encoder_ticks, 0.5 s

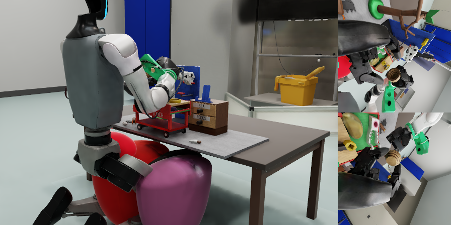R joints -23 -9 27 3 -18 -14 -4, 296 69 246, 6 93 -37, 51 29 81, 45, tips 2 59 134, -1 114 128, -42 41 60. L joints -11 28 9 -1 -49 48 -26, 304 113 231, -6 -93 37, -96 15 22, 71, tips -2 -44 132, -6 -128 128, -42 -40 59. Camera -521 -933 352, 66 72 -20, 74 -67 0
1785,1946,2351,2080,1846,1893,1999,45,2,59,134,-1,114,128,-42,41,60,1928,2372,2156,2039,1490,2590,1752,71,-2,-44,132,-6,-128,128,-42,-40,59

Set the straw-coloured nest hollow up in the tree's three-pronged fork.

1785,1946,2351,2080,1846,1894,1999,0,2,59,134,-2,114,128,-42,41,60,1964,2301,2181,1913,1444,2653,1894,67,-2,-44,132,-7,-128,128,-42,-40,59
